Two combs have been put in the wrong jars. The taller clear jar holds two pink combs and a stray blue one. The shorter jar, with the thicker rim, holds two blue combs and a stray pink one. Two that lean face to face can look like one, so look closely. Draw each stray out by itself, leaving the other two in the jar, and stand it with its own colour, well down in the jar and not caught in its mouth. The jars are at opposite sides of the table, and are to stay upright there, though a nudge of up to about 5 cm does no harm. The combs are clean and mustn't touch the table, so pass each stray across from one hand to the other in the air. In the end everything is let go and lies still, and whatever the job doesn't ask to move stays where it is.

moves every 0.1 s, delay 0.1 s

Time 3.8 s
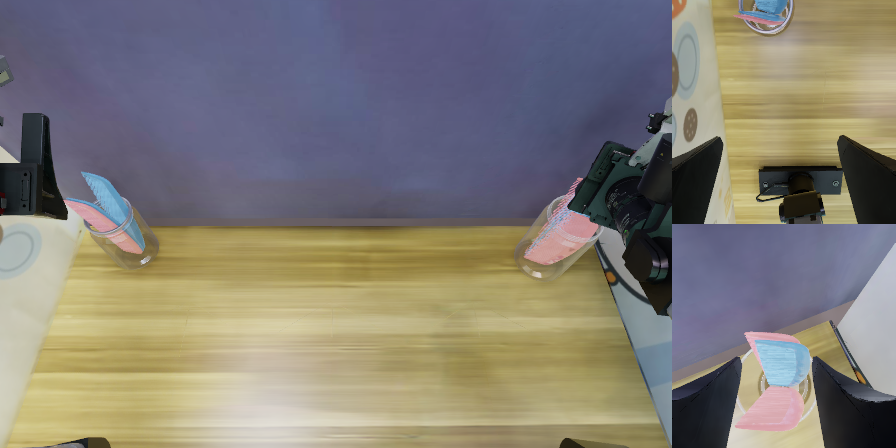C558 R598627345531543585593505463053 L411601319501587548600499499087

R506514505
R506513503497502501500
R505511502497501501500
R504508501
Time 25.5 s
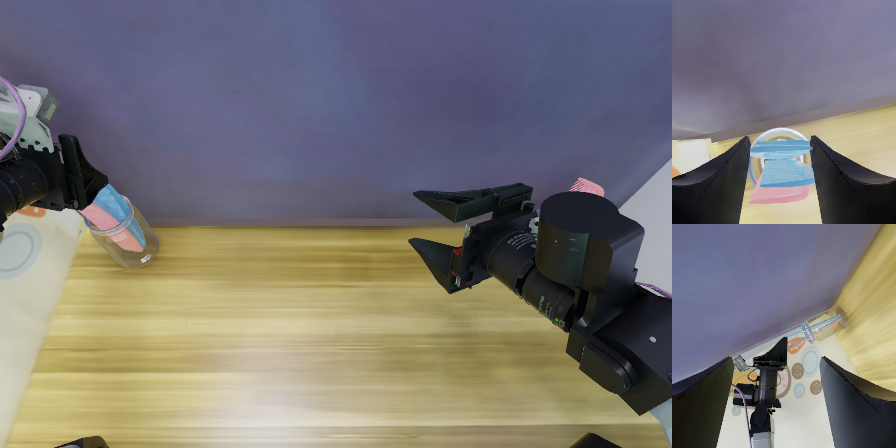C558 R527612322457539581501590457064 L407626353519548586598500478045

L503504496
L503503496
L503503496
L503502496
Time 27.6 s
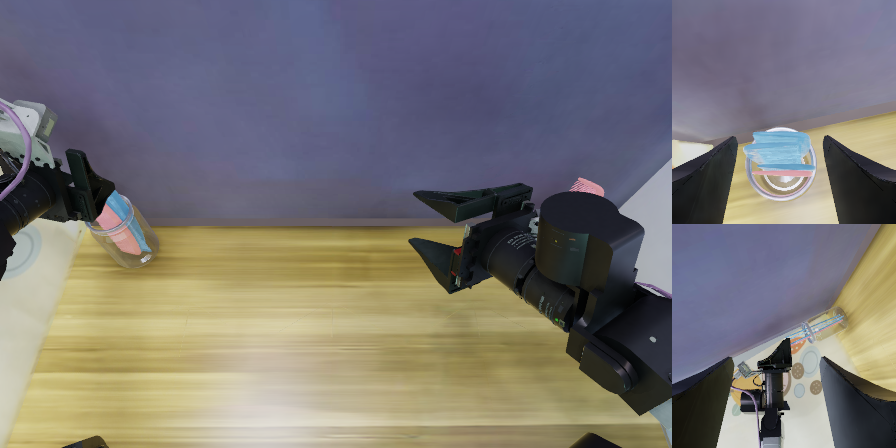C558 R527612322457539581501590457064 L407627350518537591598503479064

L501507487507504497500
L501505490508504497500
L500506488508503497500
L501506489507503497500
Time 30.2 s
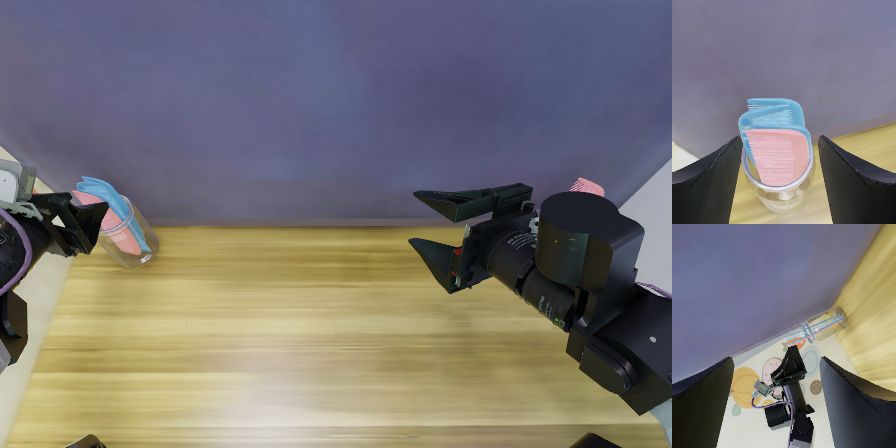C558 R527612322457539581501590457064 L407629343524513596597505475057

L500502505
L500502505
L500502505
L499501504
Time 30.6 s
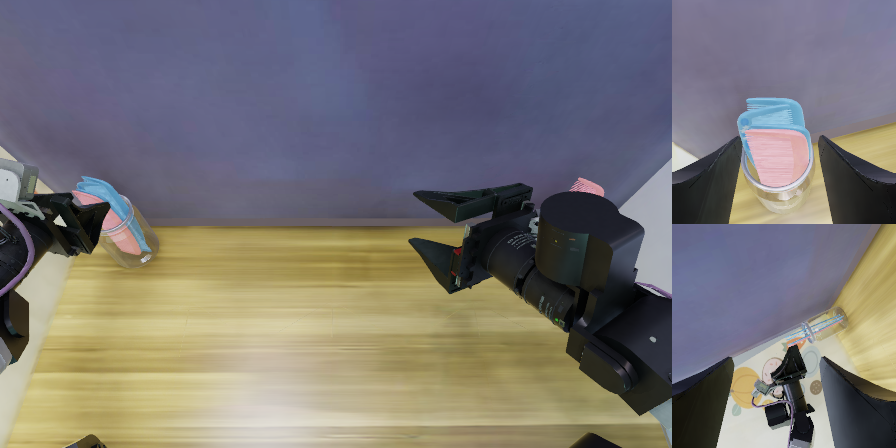C558 R527612322457539581501590457064 L407630343524513596597504475057

L499498503
L499497502
L500496502
L500496502
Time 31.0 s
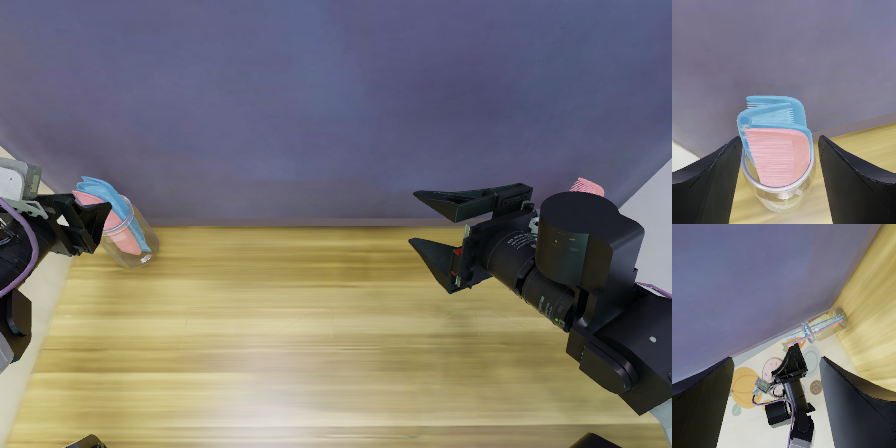C558 R527612322457539581501590457064 L407631344523514596597504476057

L500496502
L499496501
L500497501
hold
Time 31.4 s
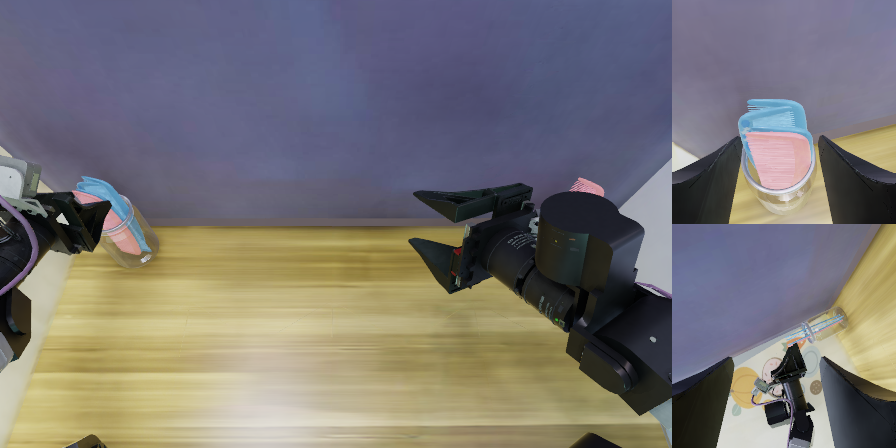C558 R527612322457539581501590457064 L407630344523514596597504476057

hold
hold
hold
L500500500500500500478
L500500500500500500478
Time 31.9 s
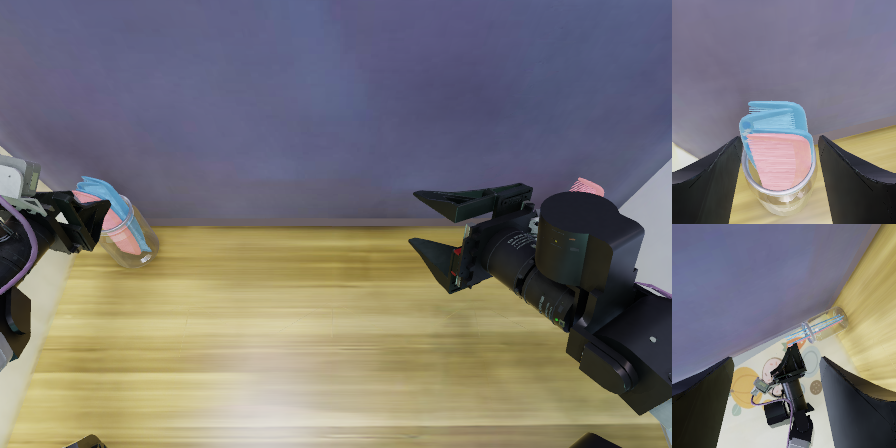C558 R527612322457539581501590457064 L407630344523514596597505476052

L500500500500500500488
L500500500500500500491
L500500500500500500491
L500500500500500500491
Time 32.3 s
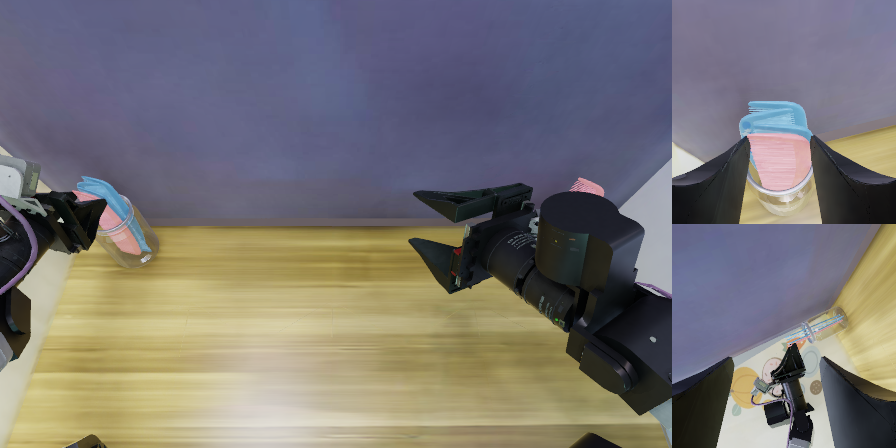C558 R527612322457539581501590457064 L407630344523514596597505476045

L498489498
L497478497
L496456495502500499490
L496437493504500499490
L496432492505500499490
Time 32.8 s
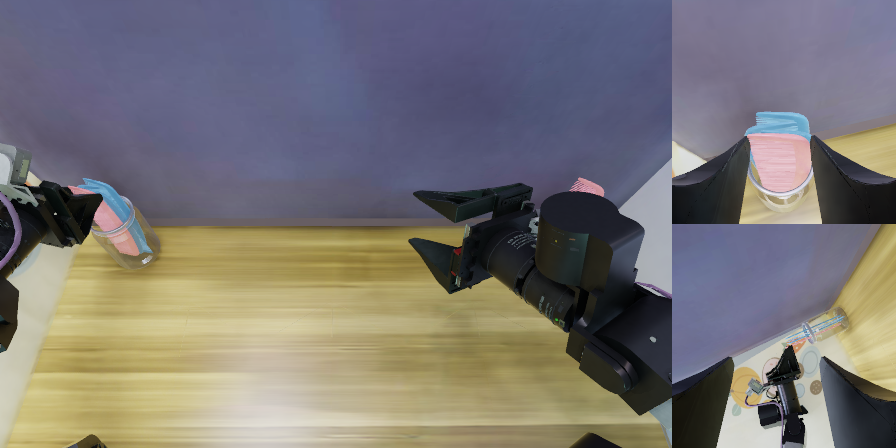C558 R527612322457539581501590457064 L407624344523517596597501477045

L498438492505500499490
L499463493504501499490
L499482495
L500495495
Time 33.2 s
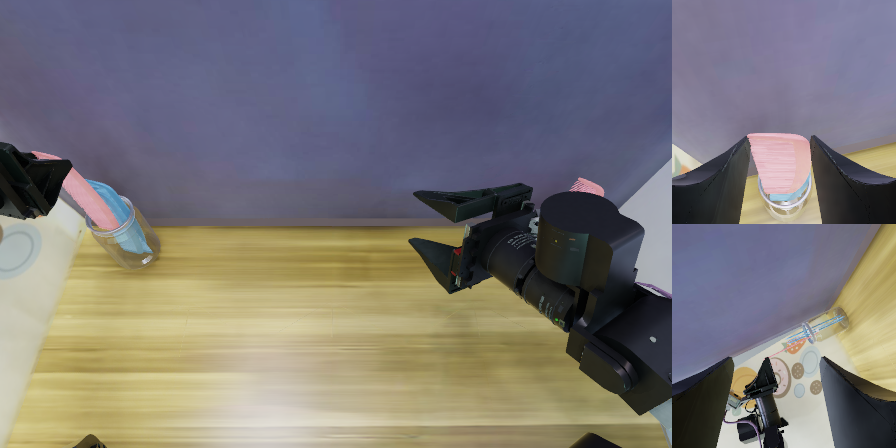C558 R527612322457539581501590457064 L406606343522513597597501477045

L500497496
L500497496
L499497496
L500497496
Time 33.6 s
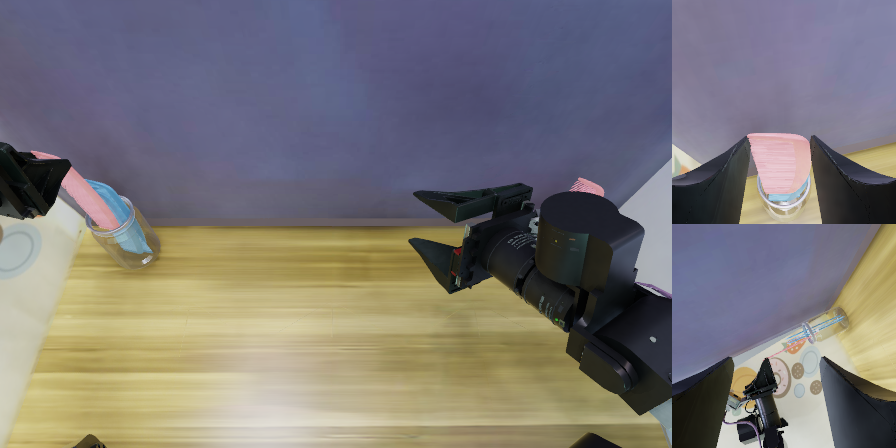C558 R527612322457539581501590457064 L406606343523513597597501477045

L500497497
L501498498
hold
hold
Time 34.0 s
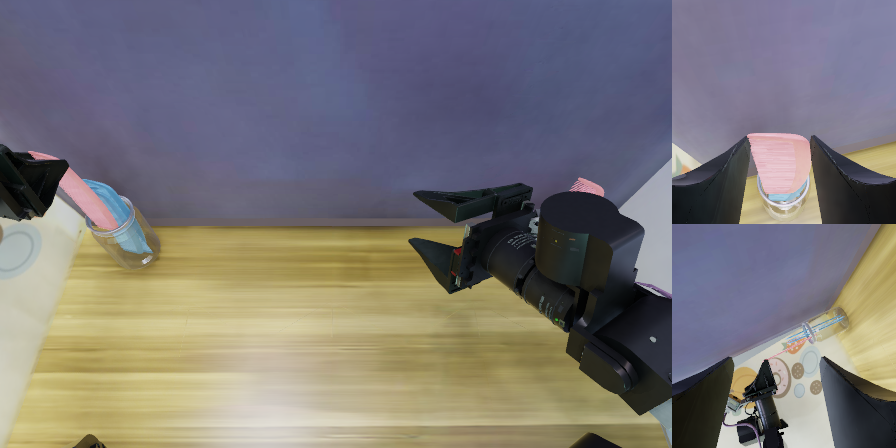C558 R527612322457539581501590457064 L406605342524512596597501476045

hold
L502489499
L504477498499499499490
L506460497499498498490
L507450496500497497490
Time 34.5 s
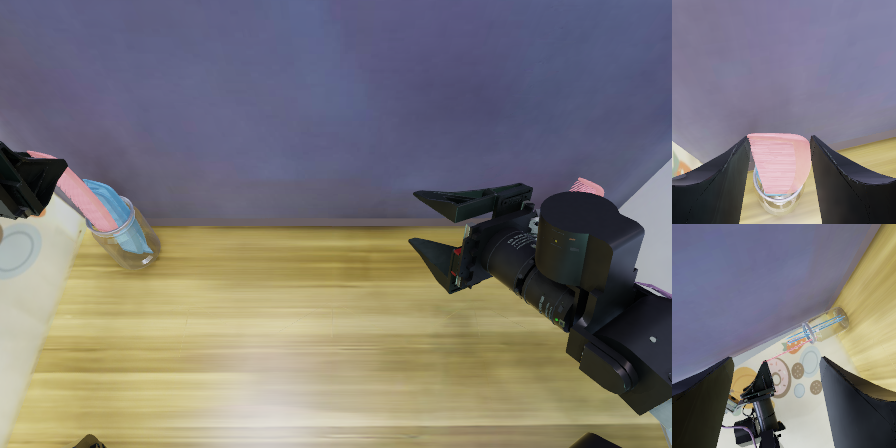C558 R527612322457539581501590457064 L407602341524515596597498476045

L514457495499495492490
L522469496497494487490
L528485496494492481490
L529492497493490478490
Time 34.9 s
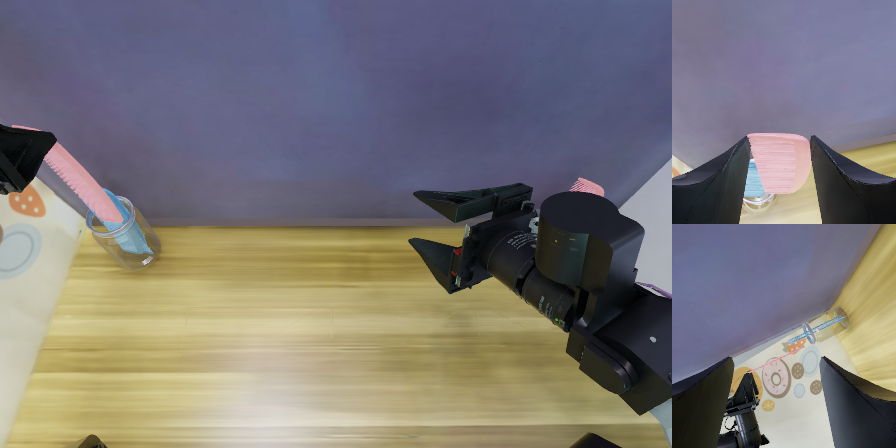C558 R527612322457539581501590457064 L413589338524515596597488478045

L529498498492488476490
L528500498492486475490
L528503498491485475490
L527507497491485474490
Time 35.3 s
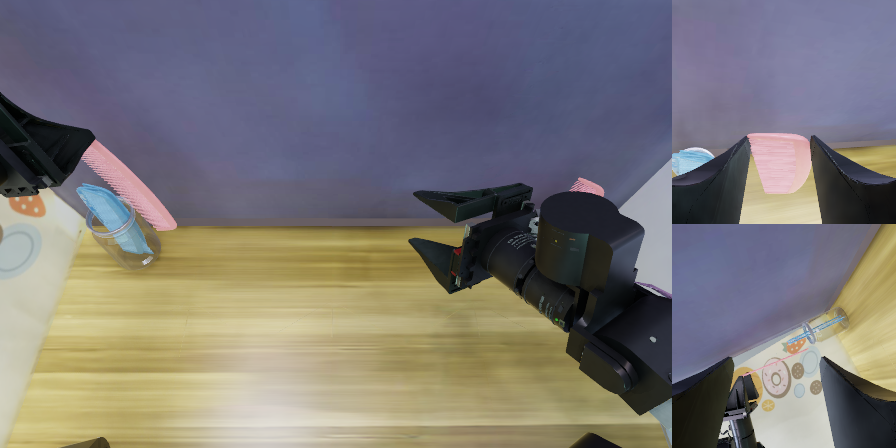C558 R527612322457539581501590457064 L426588336523519596592465485045

L526511498490484474490
L525517498489484474490
L525524499488484474490
L525529499487484474490
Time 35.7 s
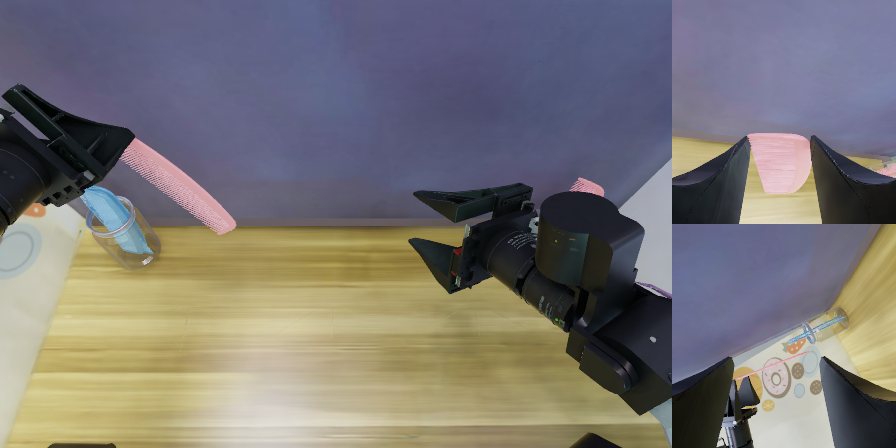C558 R527612322457539581501590457064 L438588334520521596581442496045

L526531499487484475490
L526531498487484475490
L526531498488484475490
L525532498488484475490
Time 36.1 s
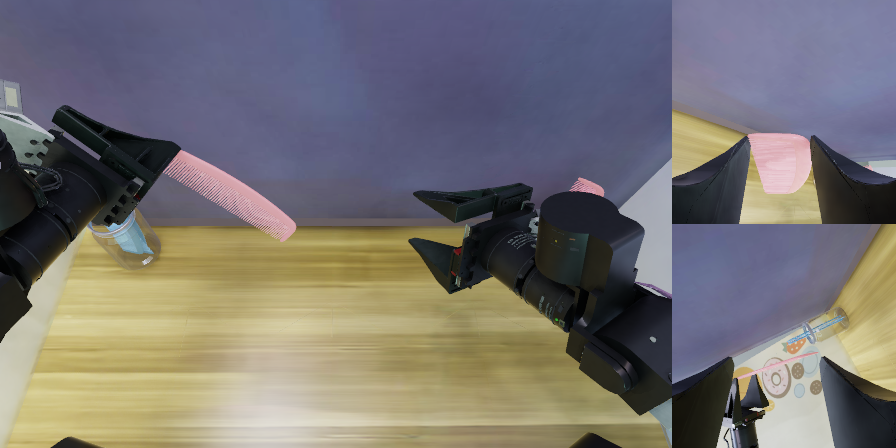C558 R527612322457539581501590457064 L450594332518527595564423509045

L526533498488484476490
L527533499488484476490
L528535500488484476490
L526535501489484477490
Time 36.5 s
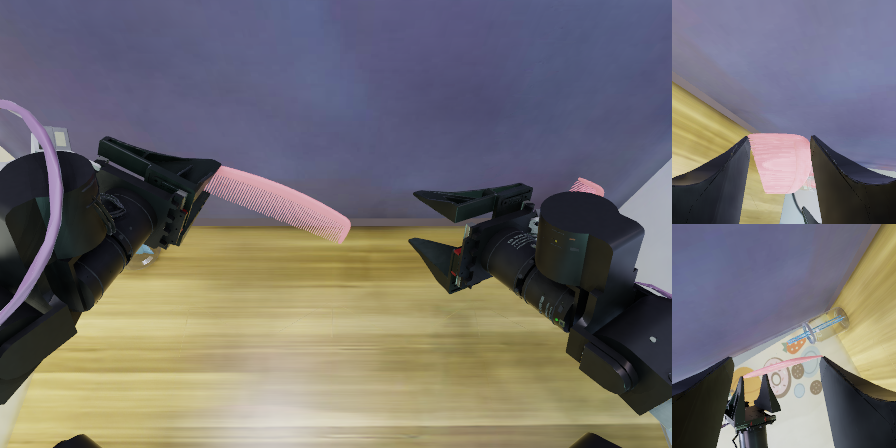C558 R527612322457539581501590457064 L461600329518533593541412523045

L517528502492486483490
L513525502493487486490
L512523502494489488490
L513524501494491490490
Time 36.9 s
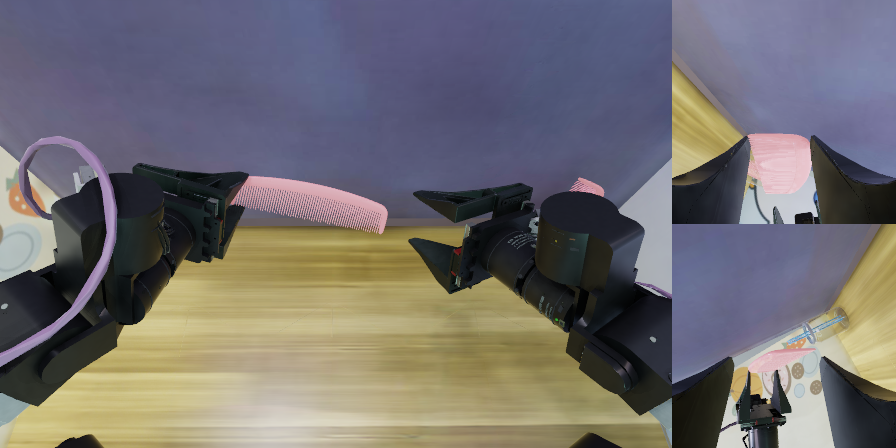C558 R527612322457539581501590457064 L469605328516537591520408534045

L511525501494492492490
L507522501496493495490
L506521501496494497490
L506520501497495498490
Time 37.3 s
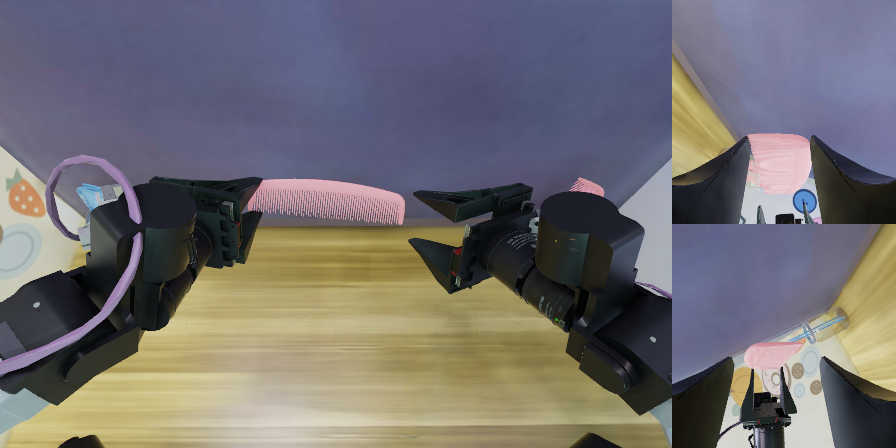C558 R527612322457539581501590457064 L473608327516539591508408538045

L507521500497495498490
L507521500497496498490
L506522500496496499490
L504521500497496500490
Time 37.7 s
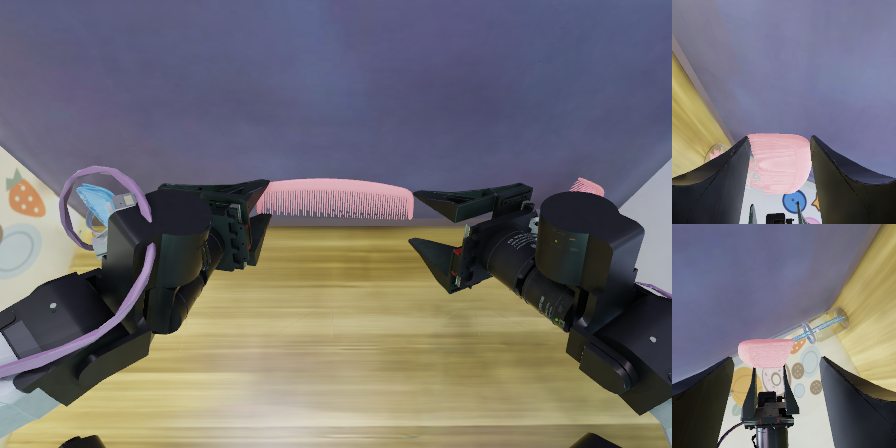C558 R527612322457539581501590457064 L475609327516540590502408540045

L503519500497496501490
L501518500498497503490
L500517501498497504490
L500517500498498504490
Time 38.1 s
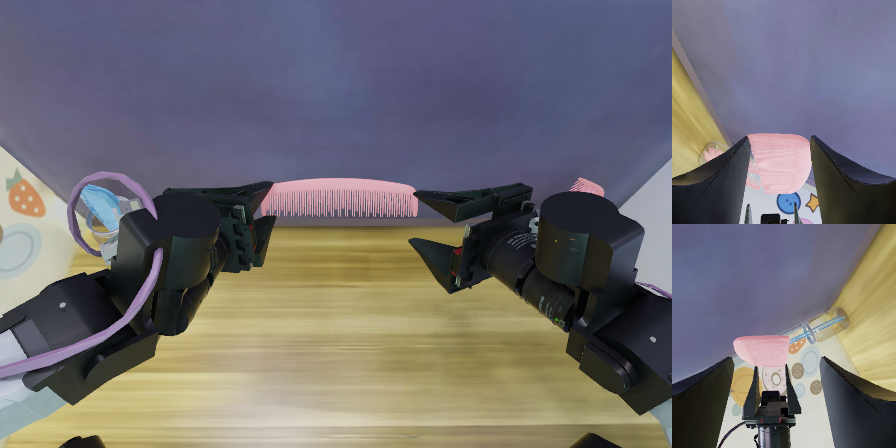C558 R527612322457539581501590457064 L476610327516540590499409541045

L500517500498498504490
L499515500499498504490
L499509500
L499503501
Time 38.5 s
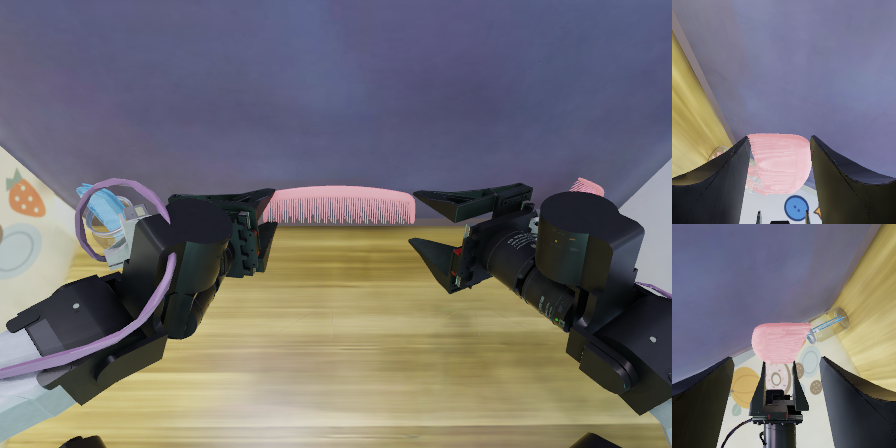C558 R527612322457539581501590457064 L476614327513542590501410543045

hold
hold
hold
hold
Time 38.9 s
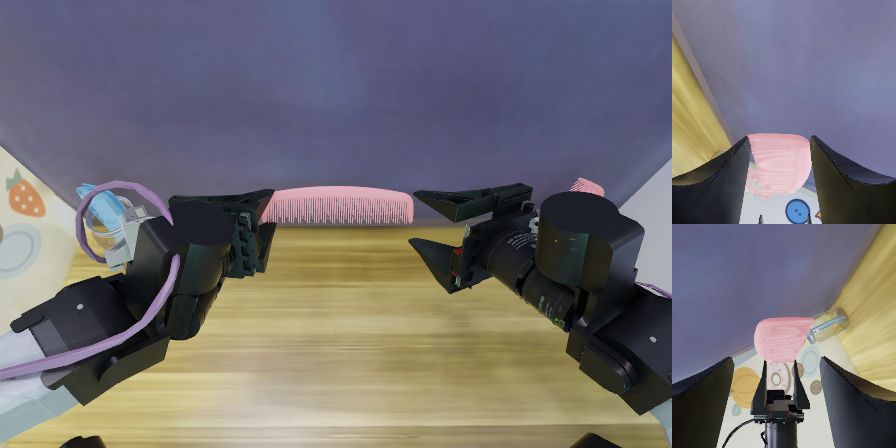C558 R527612322457539581501590457064 L476614327512542590501409542045

R499504507500499502500
R499508512500498503500
R498513513499498503500
R497517507497497502500
R496519504496497501494
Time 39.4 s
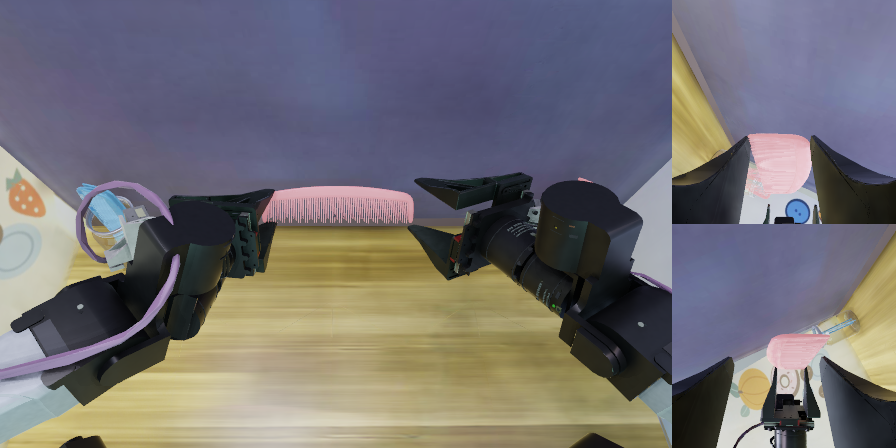C558 R527611327456536582498591459064 L476614327512542590501409542045

R496517504497498501494
R496516505497498500500
R497517505497499500500
R497516505
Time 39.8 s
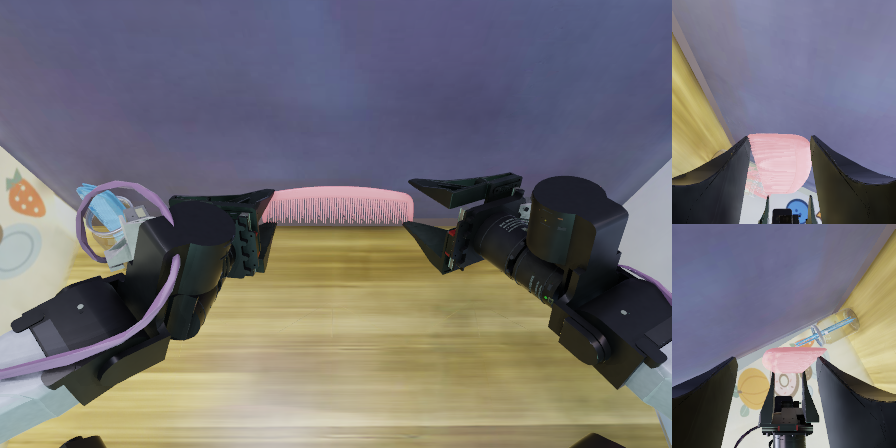C558 R525613329454536581498591458059 L476614327512542590501409542045

R497514505
R499515503
R501514502 L502500499
R502512500 L502499499
